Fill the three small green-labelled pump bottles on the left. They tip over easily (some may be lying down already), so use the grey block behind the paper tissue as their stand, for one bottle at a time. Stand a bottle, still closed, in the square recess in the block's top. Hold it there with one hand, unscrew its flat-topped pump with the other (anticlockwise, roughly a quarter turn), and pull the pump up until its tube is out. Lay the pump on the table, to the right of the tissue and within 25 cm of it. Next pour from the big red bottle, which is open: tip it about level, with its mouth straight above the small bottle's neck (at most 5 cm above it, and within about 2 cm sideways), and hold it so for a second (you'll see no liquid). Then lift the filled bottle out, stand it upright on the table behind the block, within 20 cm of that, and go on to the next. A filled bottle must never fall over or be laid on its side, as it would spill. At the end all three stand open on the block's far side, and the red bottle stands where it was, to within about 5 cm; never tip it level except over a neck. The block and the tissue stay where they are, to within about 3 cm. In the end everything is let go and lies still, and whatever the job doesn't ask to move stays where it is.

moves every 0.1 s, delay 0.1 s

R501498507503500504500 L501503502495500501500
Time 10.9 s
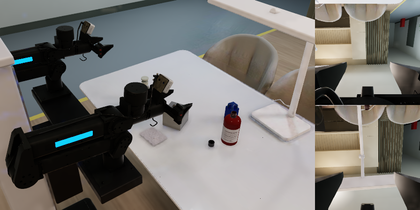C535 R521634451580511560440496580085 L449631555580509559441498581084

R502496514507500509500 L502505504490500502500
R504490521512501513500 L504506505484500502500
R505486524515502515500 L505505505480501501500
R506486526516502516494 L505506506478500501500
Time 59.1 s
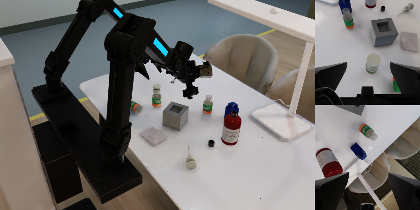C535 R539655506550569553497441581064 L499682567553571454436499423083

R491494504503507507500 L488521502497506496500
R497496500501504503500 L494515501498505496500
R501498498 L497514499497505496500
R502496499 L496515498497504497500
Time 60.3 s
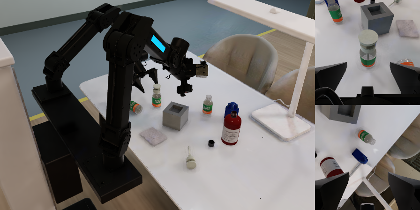C535 R536654508548571551507439579063 L494700567553563444427500432083

R501497499 L498499499
R501497499 L499498499
R501497500 L499498499
R501498499 L498498499
R501498499 L498498499
R502498499 L498498499
R501498499 L498498499
R501498500 L498498498
R501498499 L498498498
R501498499 L499499498
R501498499 L499498499
R501498499 L499498499
R501498499 L499498499
R501498500 L499498499
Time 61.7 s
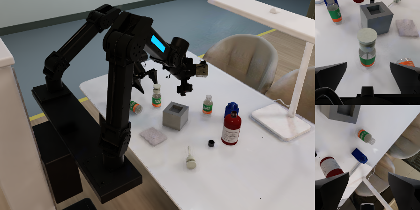C535 R536653508548571551507438579063 L494701567553563443427501432083

L499499499
L499499499
hold
L505507492
L511514486
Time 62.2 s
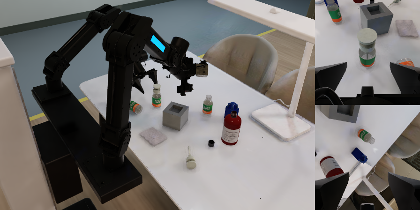C535 R536653508549571551507438579063 L494701567553563443427501432083

L517521480
L520523477
L515516484
L510509492
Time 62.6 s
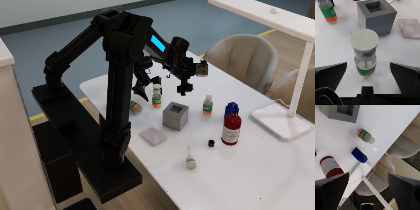C535 R536653508549571551507438579063 L500709560553562442426500433083

L507506495
L505505496499500500460
L502503497499500500460
L500500499499500500460
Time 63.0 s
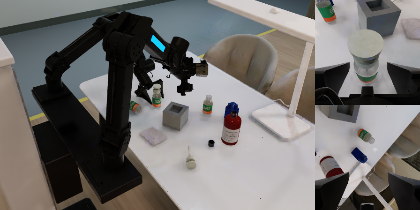C535 R536653508549571551506439579063 L502711558553562442426501432061

L499499499500500500479
L499499499500500501486
L499499499500500501486
L499500499500500501486
R500501500501503503500 L500487498
R500500500502506506500 L501475496
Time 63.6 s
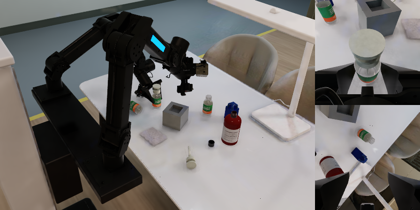C535 R536653508549571551507438579063 L502711558553562442426500432045

R500501500503508509500 L507465489
R499503499503509511500 L512463484
R499505499503509511500 L512467483
R498505500503509511500 L514469482
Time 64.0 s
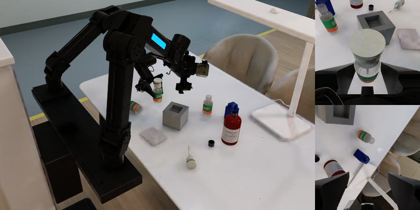C535 R536652508547573550519437575063 L504700554553563442426500433045

R499505500503510511500 L514468481
R498504500502509511500 L514469481
R499504499502510511500 L516471479499500499490
R498505499502510511500 L517474477
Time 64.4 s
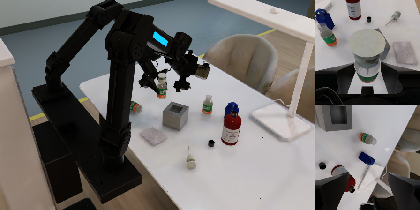C535 R536652509544577547535438570063 L509689546552562442426500433045

R498505499502510511500 L516476476
R498505499502510511500 L519483473
R499505499502510510500 L520490473501500499490
R498505499502509510500 L519495475
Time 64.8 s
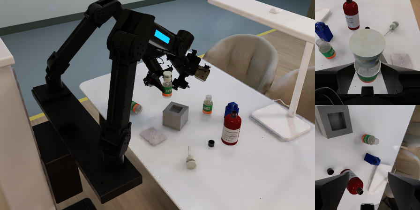C535 R536652509541580544549440563063 L515683536552562441425499433045

R498505499501507508500 L514495482
R498504499501506507500 L512499489
R499505499501505506500 L510502491
R499504499501505506500 L509504490
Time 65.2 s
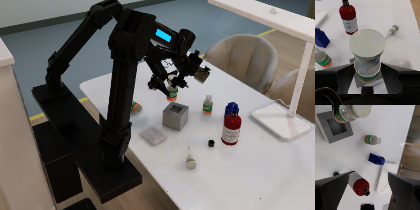C535 R536652509538582542559443558063 L520683529552563441425500434045

R499504499500505505500 L508505492
R498504499500504504500 L507504494
R499505498500503504500 L506503495
R499505498500503504500 L507501495
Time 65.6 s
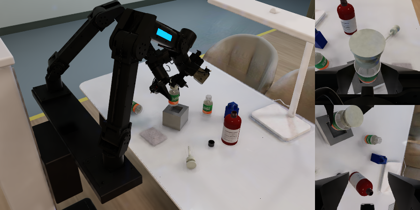C535 R536652509537583541564445554063 L521686526551563442425499434045

R499504499500503504500 L507501495
R499504499500503504500 L507501495
R499504499500502503500 L505499497
R498504499500502503500 L504498499
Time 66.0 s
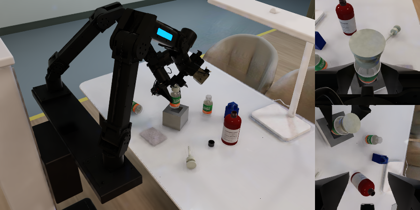C535 R536652509536584541566446552063 L523687524552563442425500434045

R499504499 L503497500
R499504499 L503497500
R499505499 L503497500
R499505499 L502497500
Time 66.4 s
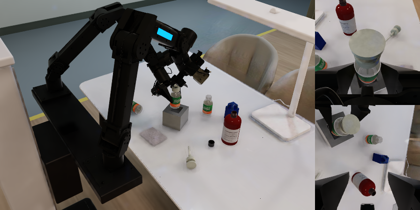C535 R536653509536584541567447551063 L523687524552563442425500433045

R498504500 L502498500
R498504499 L502497500
R499504499 L502497500
R499504499 L502498500
R499504499 L502498500
R499504499 L502498500
R499504499 L502497500
R499503499 L502497500
R499502499 L502498500
L502498500
L502498500
R497504503498503503500 L503506499
R495507506497507505500 L505514499499501499490
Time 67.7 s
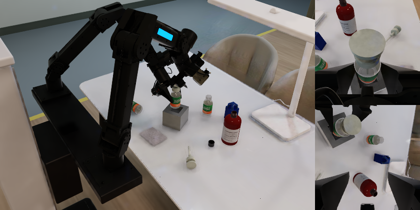C535 R535653509535585540569448551063 L523687524552562442425500433045

R492511509495512508500 L502522499
R490512511494515510500 L499524499
R489514511493517512500 L500513499
R488514509493518512500 L501503499
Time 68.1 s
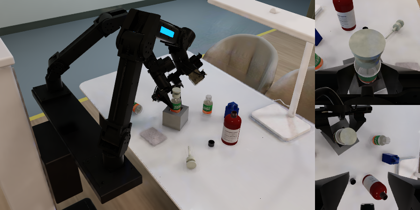C535 R533657514530590531580459543063 L523696524552562441425499434045

R488514508493518512500
R488514508492518512500
R487515509492518512500
R485515508492518513500
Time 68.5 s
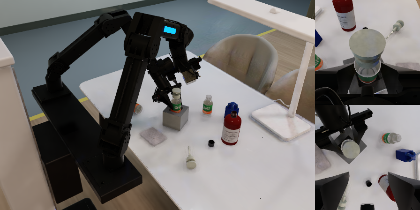C535 R529662519522596518593474527063 L524696524552562441425500434045

R489510503495511509500
R490509501495510508500
R491508504495511508500
R489510505495511509500
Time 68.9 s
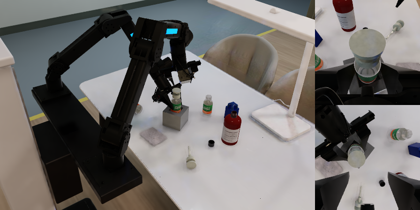C535 R527665522514598510598485512063 L524696524552561441425500434045

R490508500495507506500
R492506499496505505500
R493505501496505505500
R492507502496506506500
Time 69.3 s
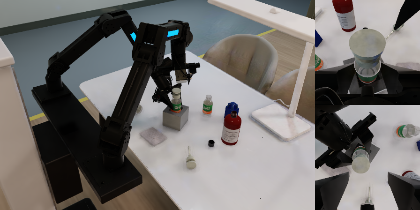C535 R525667524508599506600492504063 L524696524552561441425500434045

R491508501496506506500
R491507501496506506500
R493505500496505505500
R494504497497503504500
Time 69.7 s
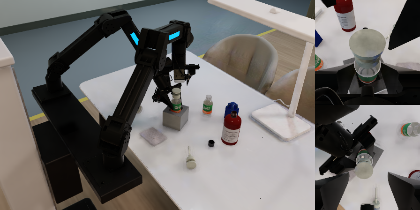C535 R523669527503600503600497497063 L524696524552561441425500434045

R495503495497501502500
R496502496
R496502497
R497502497
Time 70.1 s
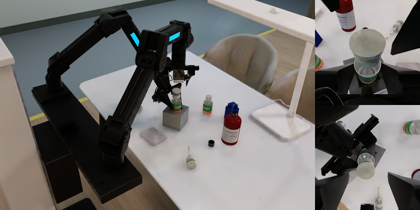C535 R523669526501600502600499495063 L524696524552561441425500434045

R497502497
R497502497
R497502497
R497502497
R497502497
R497502496
R497502497
R498502497
R498501498
R498502498
R498502498
R498502498
R498501498
R499501498
R499501498
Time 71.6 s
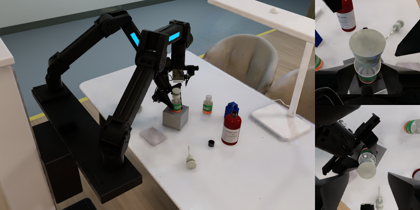C535 R522669526501600501600499495063 L524696524552561441425500434045

R499501498
R499501498
R499501499
hold
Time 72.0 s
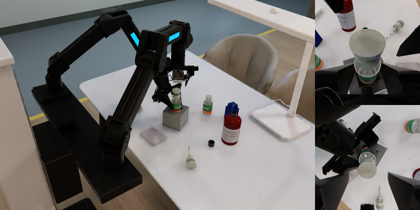C535 R522669526501600501600499495063 L524696524552561441425500434045

hold
R499501498
R499501498
hold
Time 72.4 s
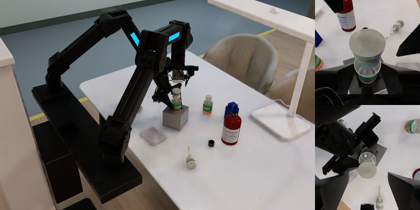C535 R522669526501600501600499495063 L524696524552561441425500434045

hold
hold
R500507500 L500500500
R500514500501501500500 L500499499
R500523501 L499499499
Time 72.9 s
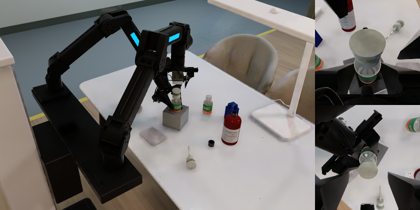C535 R521672525500600500600500495063 L524696524552561441425500434045

R502527503
R502517504502500500460
R502506503501500500460
R501501501501500500472
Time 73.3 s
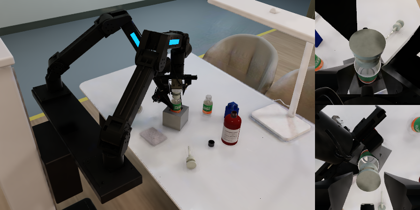C535 R521680525501600500600499494043 L524696524552561441425501434045

R500501501500500500486
R500501501500500501487
R500501501500500501487
R500501501501483500490
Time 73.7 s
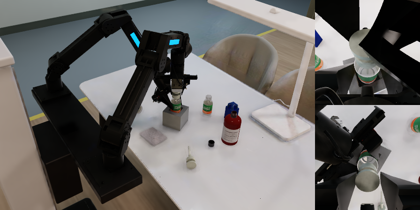C535 R522680525501600500600499494036 L524696524552561441425500434045

R500501501501466500490
R500501501500447500490
R500500501500436499490
R500500501500432499490
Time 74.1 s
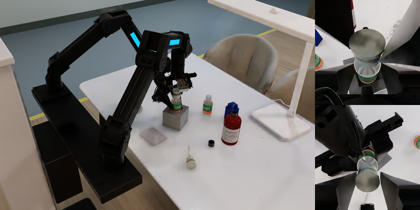C535 R522680525500600501594500535036 L524696524552562441425500434045

R501500501500433499490
R501500501500435499490
R501500502500436499490
R502500502501451499490
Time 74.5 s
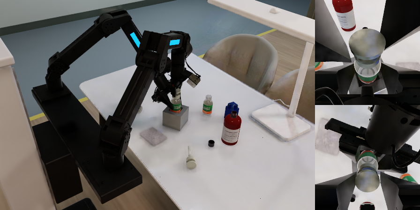C535 R522680525499600500539500592036 L523696523552562441425500434045

R502501502501465499490
R502493502501481499490
R502484502501491499490
R502472502501497499490
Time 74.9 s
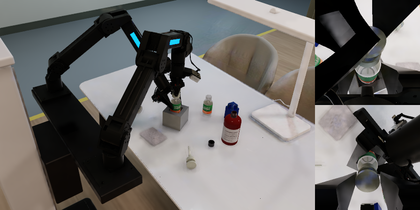C535 R522678525498600500501500600036 L523696523552562441425500434045

R501464502
R500461498502499499490
R498462495503499498490
R499472496504500498490
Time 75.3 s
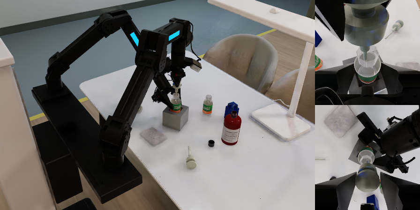C535 R522666526499600502500498600036 L523696523552562441425500434045

R499471496507500497490
R498468494509500496490
R499471498509499496490
R501484494509495495490
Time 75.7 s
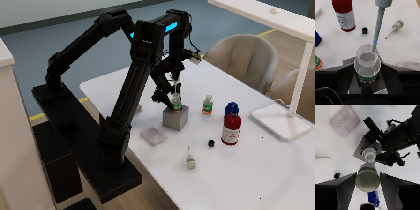C535 R520654522502600508500492600036 L523696523552562441425500434045

R501498484507491494490
R504500475509486492490
R507496473512483490490
R508495484510487492490
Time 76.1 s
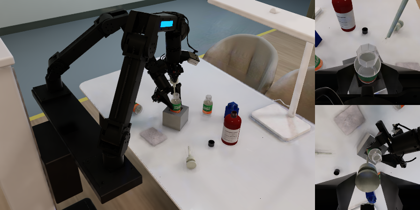C535 R518654512506599515487486598036 L523696523552562441425500434045

R506496485510486492490
R503498477511484492490
R504495482509487493490
R507497484510486491490 L501500500501499501514
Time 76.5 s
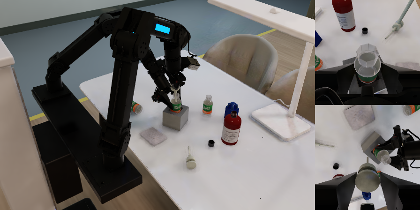C535 R519655502509596525470479593036 L523696523552562441425500434045

R504502479511483490490 L501500500501499501514
R504507475512481489490 L500501502501499500511
R506510479514480487490 L500501502
R505516484514480486490 L500501503
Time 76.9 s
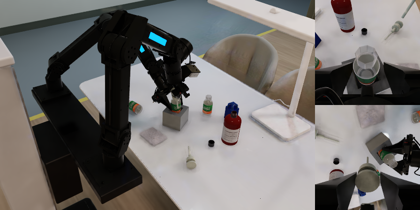C535 R519659490512592536452474584036 L524696522552561440425500434057

R506519488515480485490 L500501504
R507520491515481484490 L500501504
R507520491515481484490 L500501504
R507508499512487488490 L500501504
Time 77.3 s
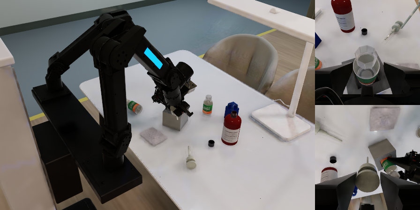C535 R518670481514585551432471567036 L524696522552561440425500434057

R507508499512486487490 L500501504
R506516495513484486490 L500501503
R504512495510488489490 L500501502
R505509497512487487490
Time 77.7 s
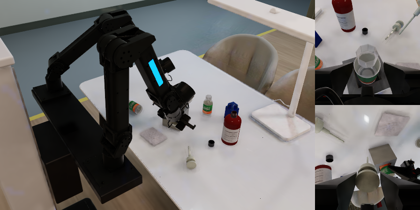C535 R518679476514578561420473553036 L524696523552561441425500434057

R506514494514485485490
R504522488515483485490
R505519490517481483490
R505517490518481481490
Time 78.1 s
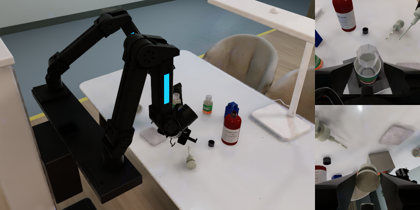C535 R518689470511568572410476537036 L524696523552562441425501434057

R503518489517481481490
R502519488517481481490
R501518488516482483490
R499509493512487487490
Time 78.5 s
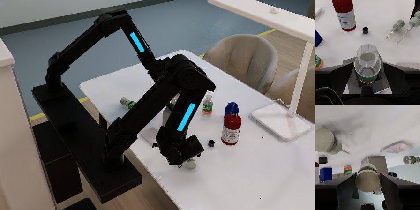C535 R520700464506553585402487515036 L524696523552562442425500434057

R496508497508492491490
R496510500506494494490
R498511499505496495490
R499508500505496496490
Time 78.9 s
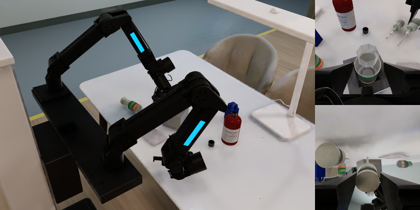C535 R519707462503547588400495506036 L524696523552562442425500434057

R499506500505497497490
R499504500504497497490
R499505499502498498490
R499507498
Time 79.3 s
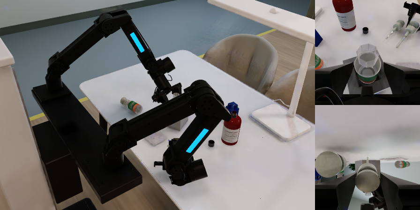C535 R520710462501542591400497502036 L524696523552562442425500434057

R498509497500499498490
R498510497
R498508497
R499506497497500499517
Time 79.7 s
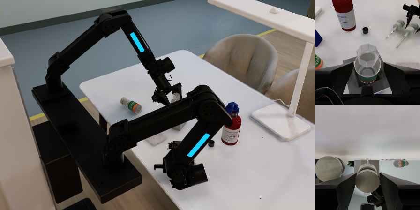C535 R519711462500539592400499501036 L524696523552562442425500434057

R499504498497500500517
R498500499500500500512
R499497500
R499497501
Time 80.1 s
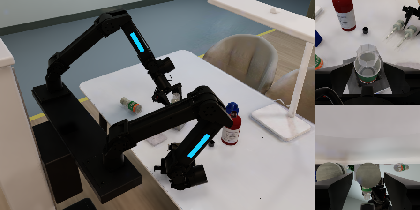C535 R519714461500542591400498501050 L524696523552562442425500434057

R499496501
R499496501
R499496501
R500496501
R500496501
R499496501
R499496501
R499496501
R499496501
R499496501
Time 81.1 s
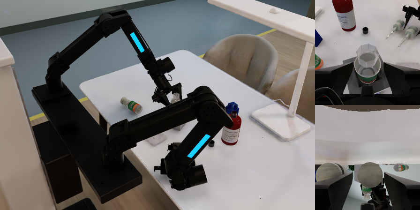C535 R519714461501542591400498501050 L524696523552562442425500434057

R500497501
R500497501
R499497501
R499497501
R499496501
R501484502501500499500
R503471503500501499500
R517472510497507500506
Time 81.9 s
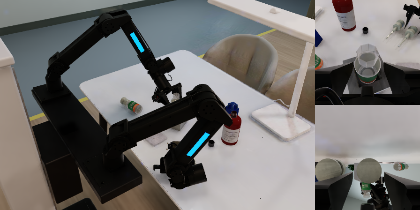C535 R519710461501542591400499502050 L524696523552562442425500434057

R527481515494513502506
R525489512496512501505
R529490512496514501511
R532490515494516502511
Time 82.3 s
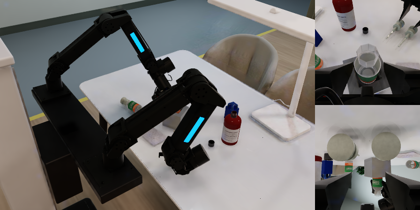C535 R526705466511548587401498514057 L524696523552562442425500434057

R526491513495512500506
R526492512496513501511
R530492514496515501511
R526491513497512500507
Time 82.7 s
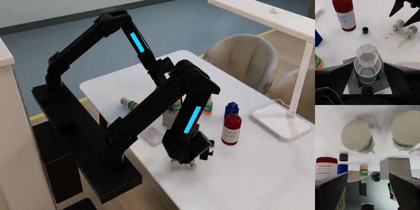C535 R536702471524555580405497530070 L524696523552562442425500434057

R527491512499513500511
R530491514499516500511
R528490514500514498507
R529490514502514498500
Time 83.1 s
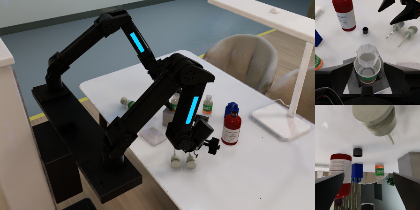C535 R546700476536558573411499545081 L524696523552562442425500434057

R533489516504516497500
R528490513503513497500
R525491513504513496500
R526491512505513496500
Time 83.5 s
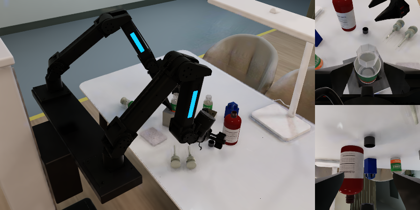C535 R556698482549555567420500559082 L524696523552562442425500434057

R526490512505513496500
R517491508504508497500
R514493506503507497500
R514494506503506497500
